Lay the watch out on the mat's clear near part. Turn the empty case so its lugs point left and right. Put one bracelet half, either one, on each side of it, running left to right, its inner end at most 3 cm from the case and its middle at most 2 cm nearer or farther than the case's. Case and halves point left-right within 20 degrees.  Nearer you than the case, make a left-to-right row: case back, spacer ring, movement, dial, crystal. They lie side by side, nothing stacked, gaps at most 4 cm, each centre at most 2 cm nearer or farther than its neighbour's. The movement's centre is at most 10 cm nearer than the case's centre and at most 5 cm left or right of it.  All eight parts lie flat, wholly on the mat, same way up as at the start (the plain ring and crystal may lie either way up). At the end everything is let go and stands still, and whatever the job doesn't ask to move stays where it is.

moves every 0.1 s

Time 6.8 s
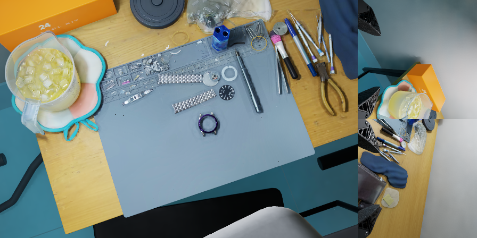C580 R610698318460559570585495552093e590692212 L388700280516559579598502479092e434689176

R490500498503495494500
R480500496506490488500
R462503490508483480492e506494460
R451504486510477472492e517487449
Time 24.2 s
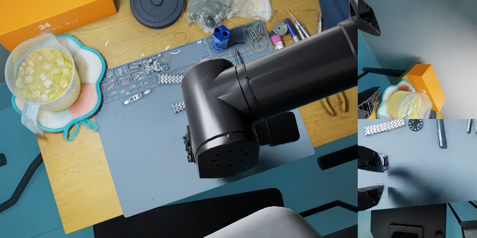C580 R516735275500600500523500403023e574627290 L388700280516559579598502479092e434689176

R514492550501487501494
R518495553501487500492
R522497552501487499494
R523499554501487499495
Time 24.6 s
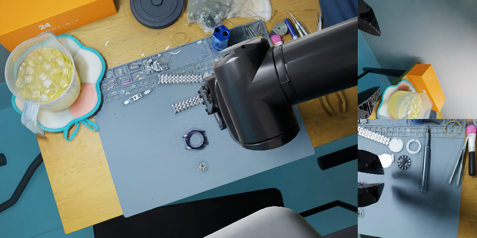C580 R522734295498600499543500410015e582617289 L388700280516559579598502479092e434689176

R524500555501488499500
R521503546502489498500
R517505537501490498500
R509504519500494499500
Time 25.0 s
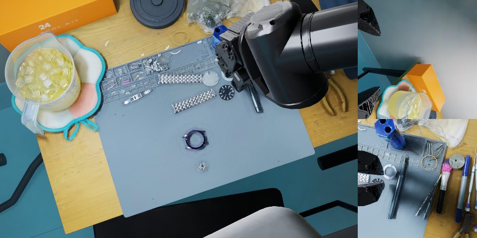C580 R529735311500600500556500417013e585611289 L388700280516559579598502479092e434689176

R505501508
hold
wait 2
R499501499
R499503499
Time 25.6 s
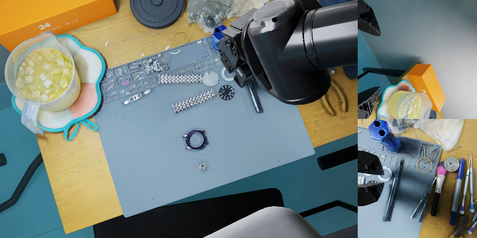C580 R529736313500600500557500418013e585611289 L388700280516559579598502479092e434689176

R500505498
R500506497
R500504498
R500504499
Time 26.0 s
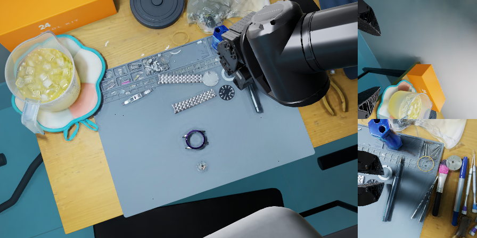C580 R529737312500600500557500418013e584612289 L388700280516559579598502479092e434689176

R500505500
R500506500
R500505500
R500505500
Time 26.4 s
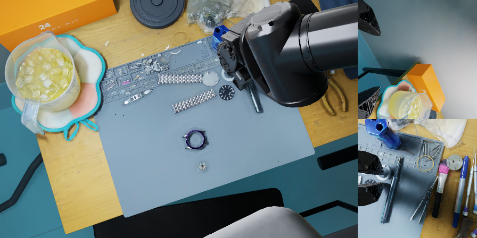C580 R529739312500600500557500418013e584613289 L388700280516559579598502479092e434689176

R500504500
R500504499
R500504499
R500504500
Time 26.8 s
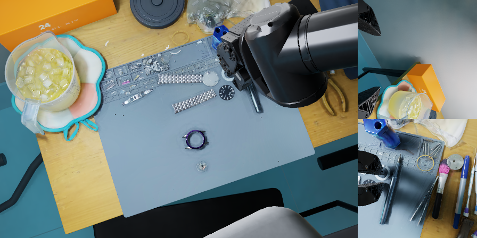C580 R529740312500600500557500418013e584614289 L388700280516559579598502479092e434689176

R500500500
hold
hold
hold
R500501500500500500487
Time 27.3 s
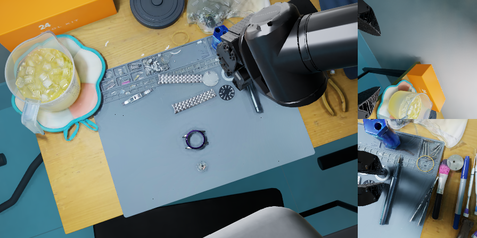C580 R529740312500600500557500418010e584614289 L388700280516559579598502479092e434689176

R500500500500500500487
R500500500500500500493
hold
R500498500
R500495500
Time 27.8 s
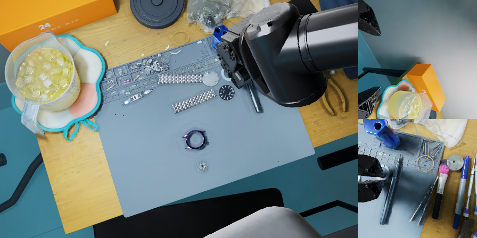C580 R529740312500600500557500418004e584614289 L388700280516559579598502479092e434689176

R500489500
R500484501
R500489501
R499495501
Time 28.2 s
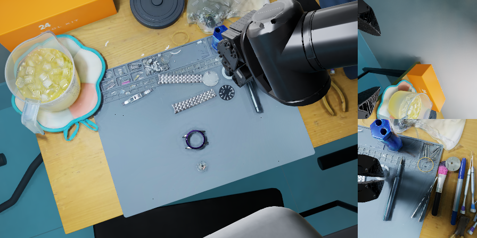C580 R529736312500600500557500418004e584611289 L388700280516559579598502479092e434689176

hold
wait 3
R495497490500503500497
R489495479500505500497
R478495463499506501497
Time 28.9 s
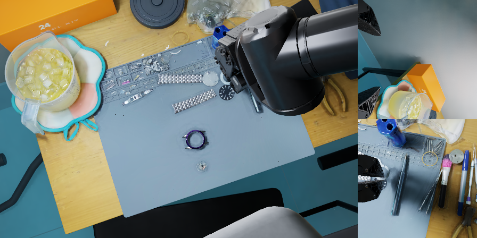C580 R527734307500600501551501414004e583612289 L388700280516559579598502479092e434689176

R473497454499508501497
R470499447499509501497
R469500445499509501497
R468502444499508501497
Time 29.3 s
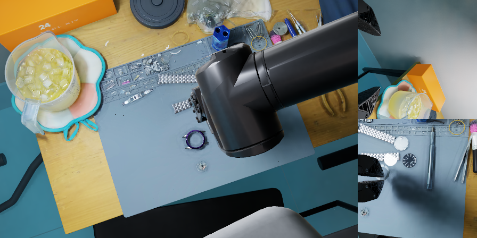C580 R517733287501600502538501407004e575620290 L388700280516559579598502479092e434689176

R467503444498508501497
R468504446498508501497
R469506448498508502497
R476509458498506501497e470511495
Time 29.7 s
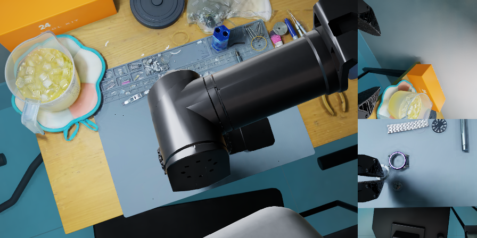C580 R505735266499600500527500404004e563634289 L388700280516559579598502479092e434689176

R484512469499503500497e474500496
R495511490
R500510498
R500507501
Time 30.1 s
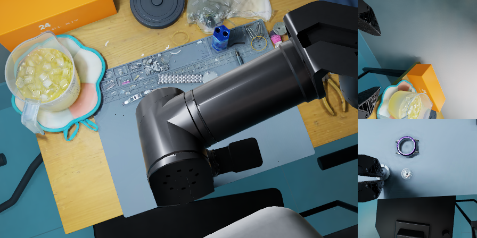C580 R502739261500600500526500403004e558635288 L388700280516559579598502479092e434689176

R500505499
R499503499500500500514
R499502499500500500508
R499501499500500500505
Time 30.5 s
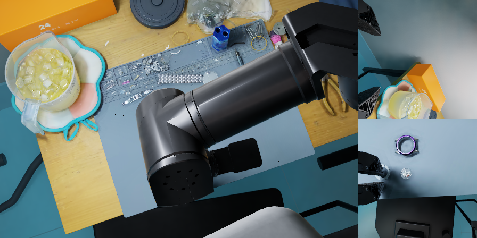C580 R502739261500600500526500403011e557635287 L388700280516559579598502479092e434689176

hold
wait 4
R500494500
R500488500
R507485515500503500511
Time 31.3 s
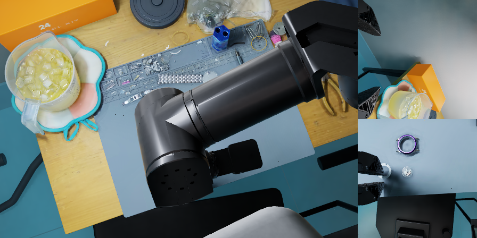C580 R502737261500600499525499403012e559634288 L388700280516559579598502479092e434689176

R514486530500506500511
R521490545501508500516
R524493549501508501511
R527496552501508501514e534479504
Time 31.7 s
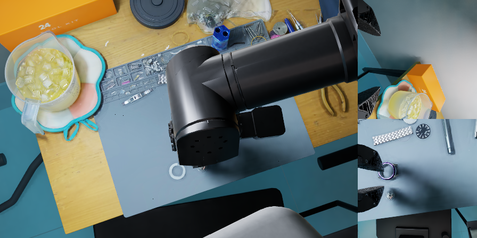C580 R511734278500600499514499401029e571629290 L388700280516559579598502479092e434689176

R528498552500507500510e529477502
R530499554501507499508
R529501552501508500500
R524503542501508500500
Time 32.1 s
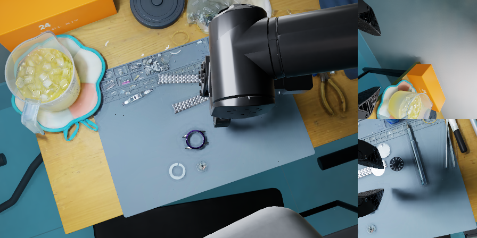C580 R522735298499600500504500400038e581623290 L388700280516559579598502479092e434689176

R520505535501507499500
R510503518500504500500
R505500507
hold
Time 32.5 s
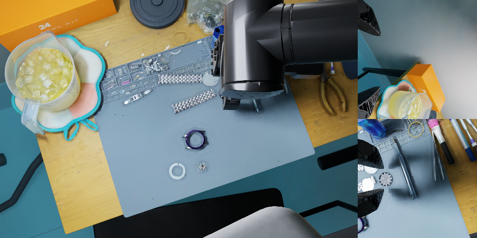C580 R526736305499600500499500400038e583623289 L388700280516559579598502479092e434689176

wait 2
R500501500
R500503500
R501505499
R501506499
R501504500
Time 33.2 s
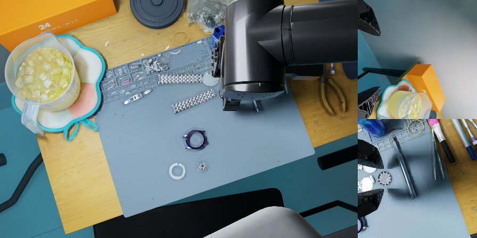C580 R526737304499600500499500400038e583623289 L388700280516559579598502479092e434689176

R500504501
R500505500
R500506499
R500506500
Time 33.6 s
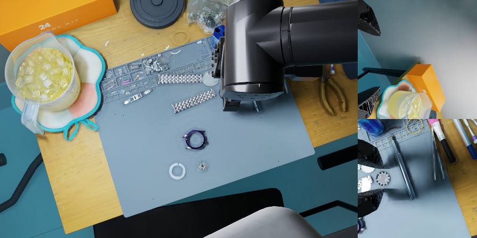C580 R526739305499600500499500400038e583624289 L388700280516559579598502479092e434689176

R500505500
R500504500
R500504500
R500504500
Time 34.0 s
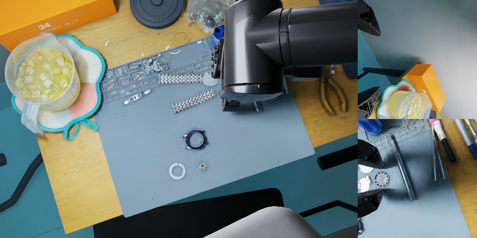C580 R526740305499600500499500400038e583625289 L388700280516559579598502479092e434689176

R500504500
R500500500
hold
hold
hold
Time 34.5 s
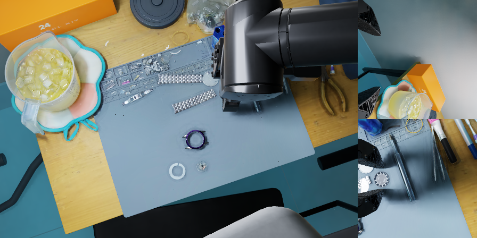C580 R526740305499600500499500400039e583625289 L388700280516559579598502479092e434689176

R500501500500500500485
R500500500500500500485
R500500501500500500489
R501501501500500500494
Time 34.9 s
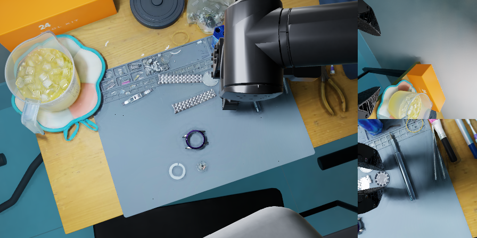C580 R526740304499600499499499400031e583625289 L388700280516559579598502479092e434689176

R501498501500500500494
R500496501500500500494
R500490501500500500504
R500484500
R499488501
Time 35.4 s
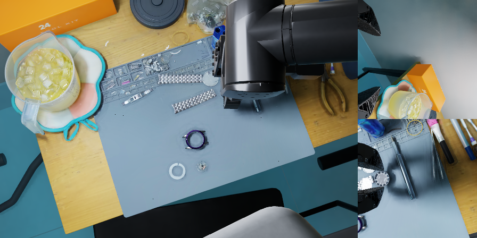C580 R526736305499600500499500400031e583623289 L388700280516559579598502479092e434689176

R499495501
hold
hold
R500496487500507500500
R500493475500514500500
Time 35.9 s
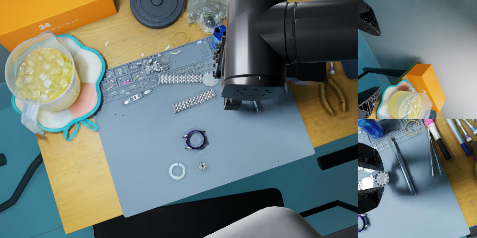C580 R527735302500600501492501400031e585624289 L388700280516559579598502479092e434689176

R497496457499522501500
R498499449499527500500
R500500462498519500500
R504503458499520499500
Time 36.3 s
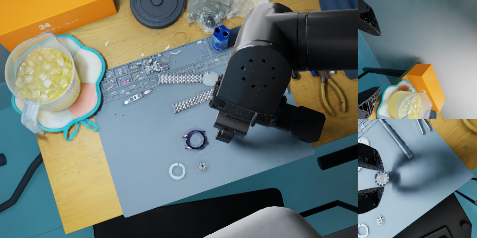C580 R525733287499600501462501407031e590630287 L388700280516559579598502479092e434689176

R503505450500525499500
R505511449497518499500
R504514461498509499500
R502512480499504499500
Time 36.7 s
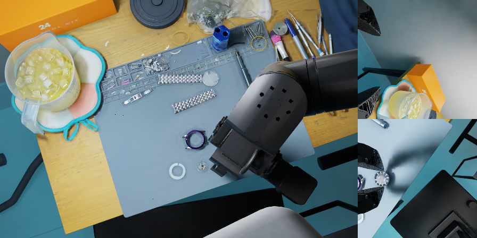C580 R526737271500600501442501418030e595636284 L388700280516559579598502479092e434689176

R501510490
R499506499e501508498
R499504500e501507498
R499502500500500501514
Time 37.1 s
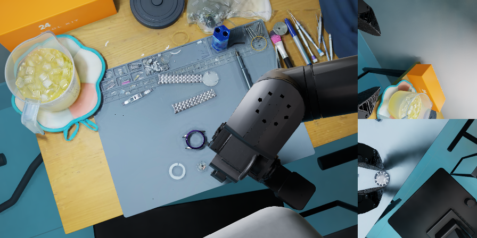C580 R526740270501600500442501418031e595638284 L388700280516559579598502479092e434689176

R500501500500500501508
hold
hold
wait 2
R500495500
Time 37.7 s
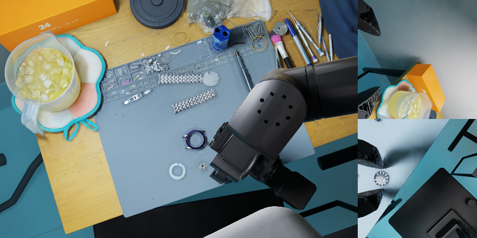C580 R526740269500600500442500418038e596638284 L388700280516559579598502479092e434689176

R500489500
R495486513500508500500
R491485526501516500500
R488490542501522500500
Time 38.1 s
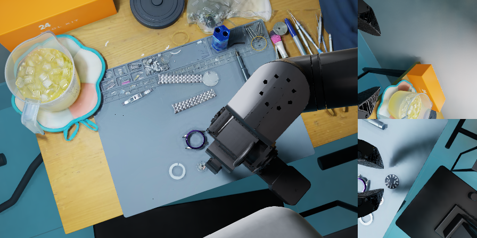C580 R524735275500600499430499428038e596636284 L388700280516559579598502479092e434689176

R485494548500523500500
R484498552501523499500
R483500549501523500500e487509502
R487504540501521500500e490513500
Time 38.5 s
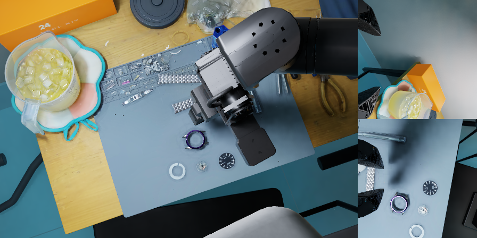C580 R518734295500600500411500455038e592637285 L388700280516559579598502479092e434689176

R490507529500519500500
R494505513500510500500
R498501504
hold
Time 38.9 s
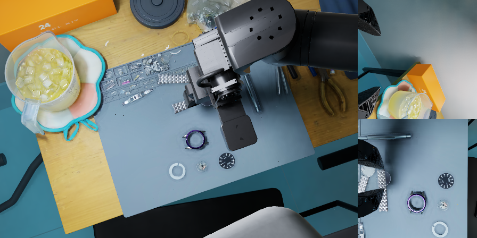C580 R516736301500600500406500467038e591639285 L388700280516559579598502479092e434689176

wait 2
R499502501
R499504502
R500504503
R501504501
R500505500
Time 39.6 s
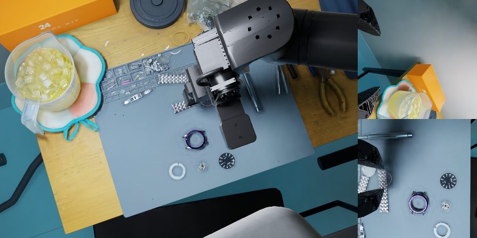C580 R516737301500600500406500467038e590640285 L388700280516559579598502479092e434689176

R500506500
R500506500
R501505500
R500505500
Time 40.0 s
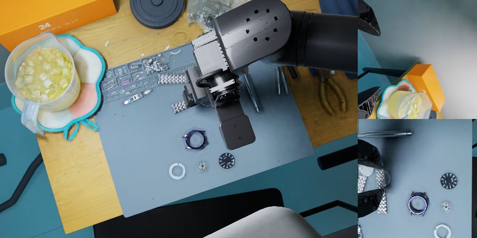C580 R516739301500600500406500467038e589640285 L388700280516559579598502479092e434689176

R500504500
R500503499
R500503500
R500504500
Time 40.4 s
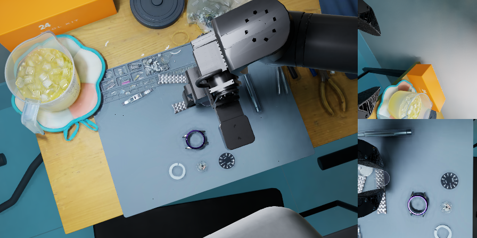C580 R516739301500600500406500467038e589641285 L388700280516559579598502479092e434689176

R500500500
R500500500
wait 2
R500501500500500500486
R500500500500500500486
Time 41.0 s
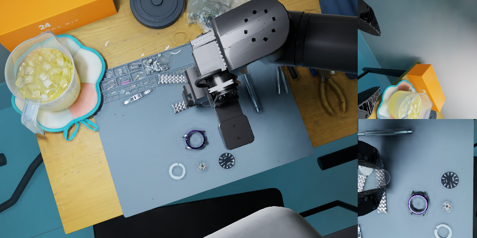C580 R515739301500600500406500467032e589641285 L388700280516559579598502479092e434689176

R501501500500500500489
R501501500500500500495
R501499500500500500495
R501496500500500500495
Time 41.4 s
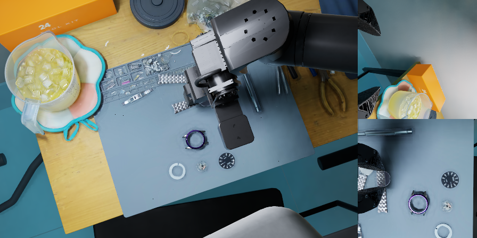C580 R515739301500600500406500467030e589640285 L388700280516559579598502479092e434689176

R501489500500500500505
R500484500
R499488502
R499494502
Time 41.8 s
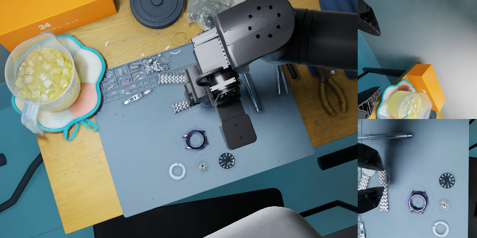C580 R516736301500600500406500467030e590639285 L388700280516559579598502479092e434689176

R499497501
R499498501
R499498502
R499498502
R499498501
hold
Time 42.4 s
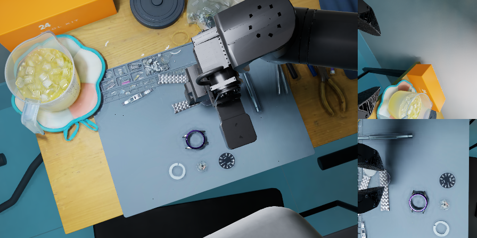C580 R516735301500600500406500467030e591638285 L388700280516559579598502479092e434689176

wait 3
R508497490500492500500
R517495479500483500500
R526497468500474499500
R532499460500469499500
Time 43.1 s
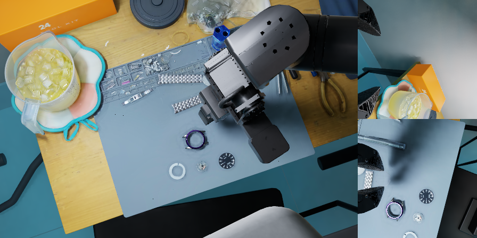C580 R524733291500600500419500441030e596637284 L388700280516559579598502479092e434689176

R535503456500469500500
R536506455500469500500e526507487
R529510462499478500500e520512487
R519514469498488500500
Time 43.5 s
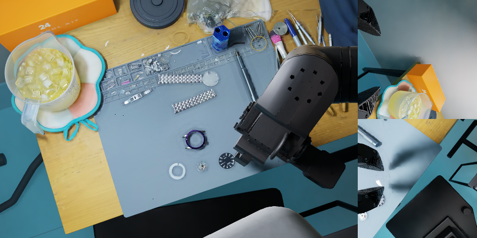C580 R536736276500600501446501416030e605638280 L388700280516559579598502479092e434689176

R510512484499495500500
R503510492
R500507498
R500505498
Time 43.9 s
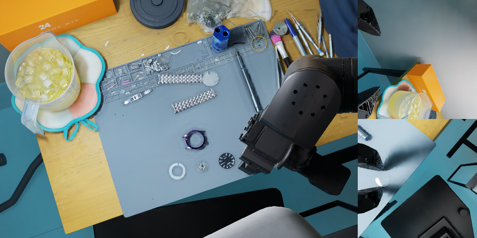C580 R538739273500600500449500414030e606640278 L388700280516559579598502479092e434689176

R500503499500500500514
R500502499500500500507
R499501499
R500501498
